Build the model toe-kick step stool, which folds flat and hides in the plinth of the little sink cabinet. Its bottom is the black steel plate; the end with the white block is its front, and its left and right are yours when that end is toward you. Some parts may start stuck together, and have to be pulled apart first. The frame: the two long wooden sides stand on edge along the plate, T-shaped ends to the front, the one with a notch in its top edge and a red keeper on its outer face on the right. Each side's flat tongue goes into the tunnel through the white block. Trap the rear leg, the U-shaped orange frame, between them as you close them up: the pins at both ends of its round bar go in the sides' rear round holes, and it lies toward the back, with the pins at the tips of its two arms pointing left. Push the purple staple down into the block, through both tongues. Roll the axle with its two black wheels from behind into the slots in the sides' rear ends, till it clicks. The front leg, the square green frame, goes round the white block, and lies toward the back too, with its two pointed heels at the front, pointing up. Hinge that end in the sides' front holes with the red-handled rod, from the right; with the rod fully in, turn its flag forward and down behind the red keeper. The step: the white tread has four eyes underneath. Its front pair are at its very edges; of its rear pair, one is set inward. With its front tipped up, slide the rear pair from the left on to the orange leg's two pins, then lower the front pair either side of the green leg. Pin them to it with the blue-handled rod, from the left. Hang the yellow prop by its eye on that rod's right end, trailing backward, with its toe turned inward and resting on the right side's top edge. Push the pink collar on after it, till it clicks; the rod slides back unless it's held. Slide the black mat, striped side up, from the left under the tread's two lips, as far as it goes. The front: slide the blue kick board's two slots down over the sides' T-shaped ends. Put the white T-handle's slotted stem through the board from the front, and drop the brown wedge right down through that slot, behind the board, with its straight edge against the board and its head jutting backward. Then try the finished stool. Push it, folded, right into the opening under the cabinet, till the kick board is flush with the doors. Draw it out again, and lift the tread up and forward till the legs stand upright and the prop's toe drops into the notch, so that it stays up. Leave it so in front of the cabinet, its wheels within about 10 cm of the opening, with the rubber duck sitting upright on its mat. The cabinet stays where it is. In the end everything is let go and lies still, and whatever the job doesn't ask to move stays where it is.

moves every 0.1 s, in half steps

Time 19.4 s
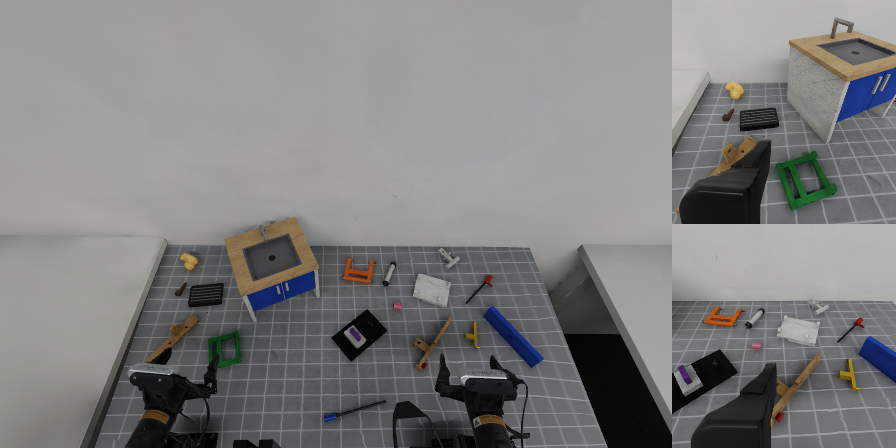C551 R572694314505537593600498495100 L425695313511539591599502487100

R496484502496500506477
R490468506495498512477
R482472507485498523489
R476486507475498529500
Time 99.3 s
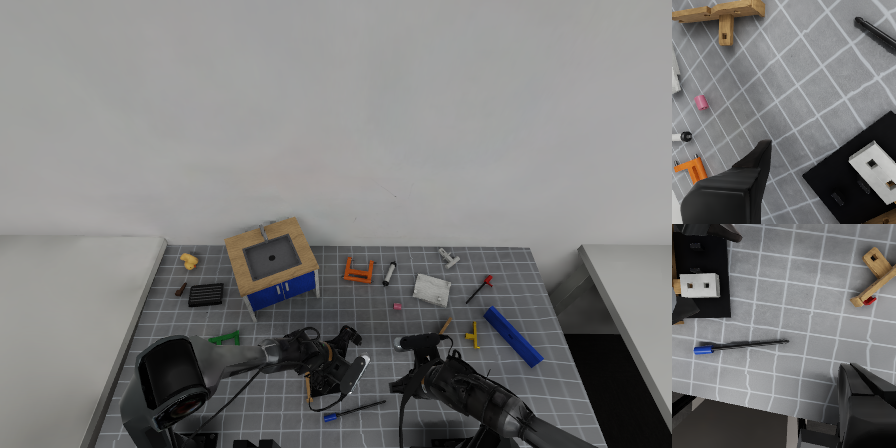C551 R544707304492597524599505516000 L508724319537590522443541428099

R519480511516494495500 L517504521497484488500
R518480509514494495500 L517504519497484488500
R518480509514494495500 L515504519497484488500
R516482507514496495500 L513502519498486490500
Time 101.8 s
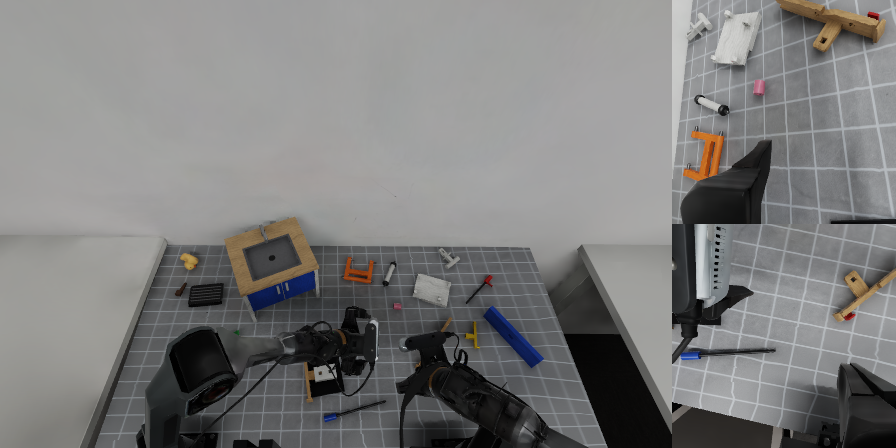C551 R547704306493594533598500520000 L521723334552578536493545411099

L523488551493460470500
L521488551493458470500
L517490553493458470500
L513490555495458472500
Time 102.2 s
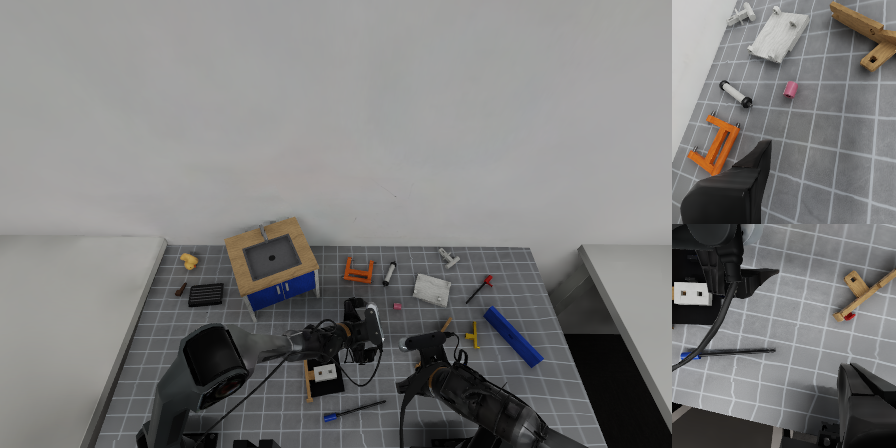C551 R547704306493594533598500520000 L525722342554571545520541411099

L507492556495458472500
L505492558497458472500
L503494558497458472500
L501496560497458472500
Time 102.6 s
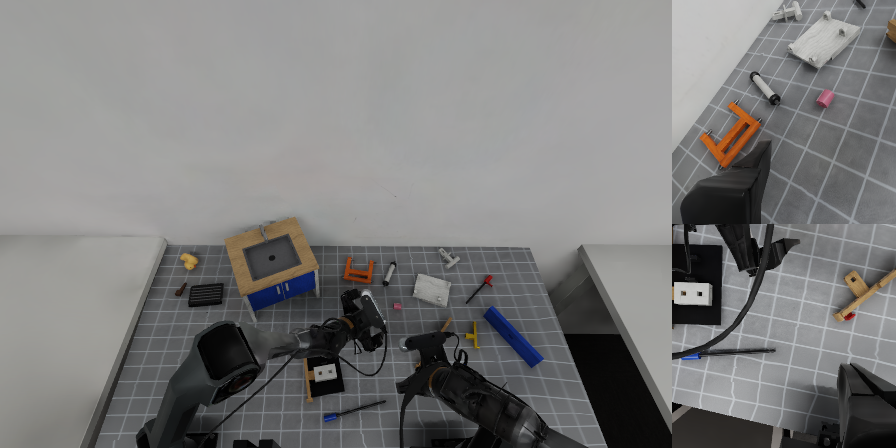C551 R547704306493594533598500520000 L526723351552564556545535418099

L497498562497458472500
L495500562497456472500
L493504562497456474500
L493508562497456474500
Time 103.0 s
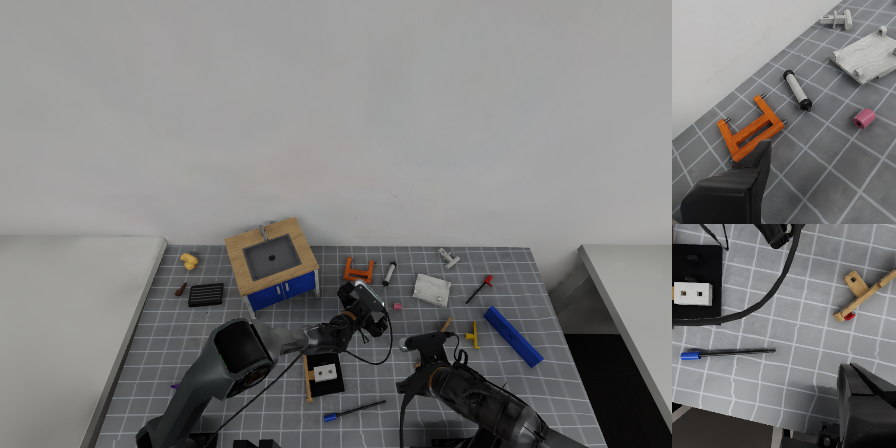C551 R547704306493594533598500520000 L526724361546558567567527431099

L491514565497456474500
L489518565497458474500
L485522563497456476500
L481526561497456476500
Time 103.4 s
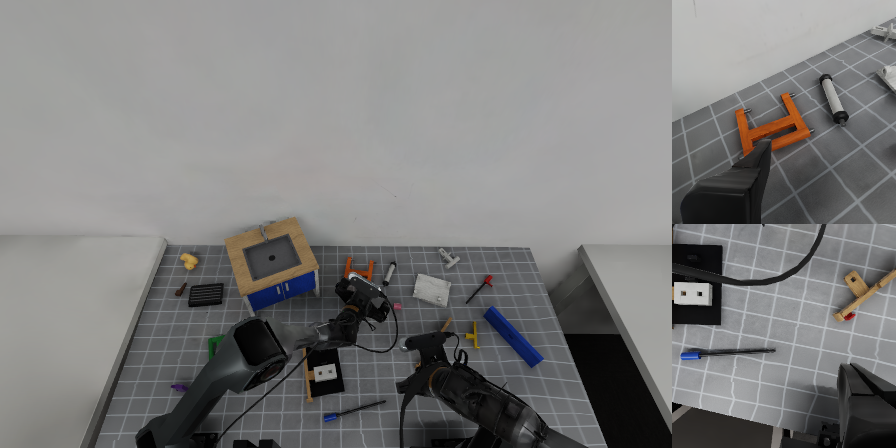C551 R547704306493594533598500520000 L525728371536554576584516448099

L479528553497458478500
L478526543497464480500
L482522535497470484500
L487510523500480490500
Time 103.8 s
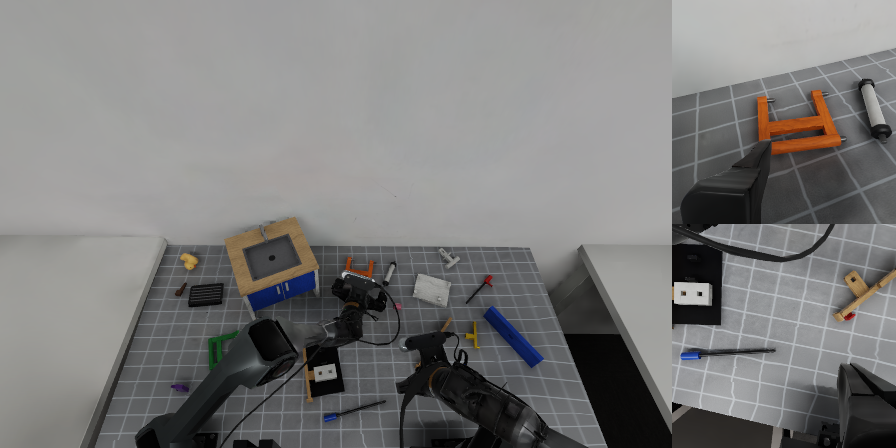C551 R547704306493594533598500520000 L522734378526552581594507466099

L489508517500484492500
L489508515500484492500
L491508514500486492500
L491510512498486492500
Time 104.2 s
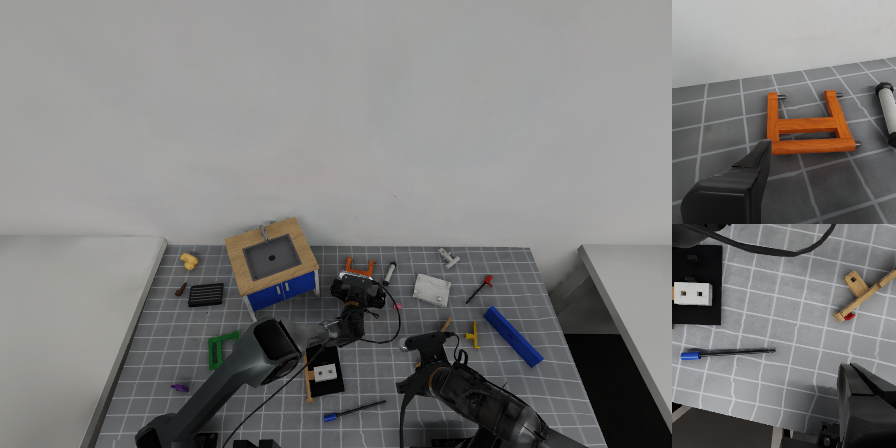C551 R547704306493594533598500520000 L521736380521551583596504473099

L491508510498486492500
L491508510500486494500
L491508512500488494500
L492504508500492494500
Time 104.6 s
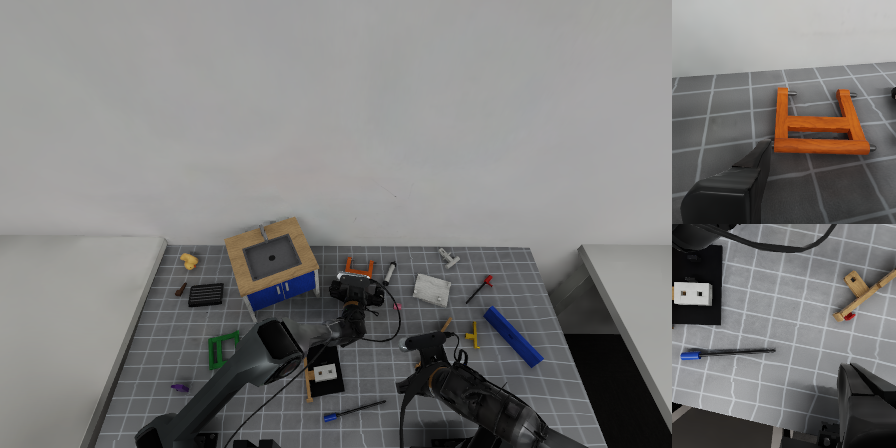C551 R547704306493594533598500520000 L519738382518551584598502479099

L496500504500494496500
L498496502
L500494502
L500494500
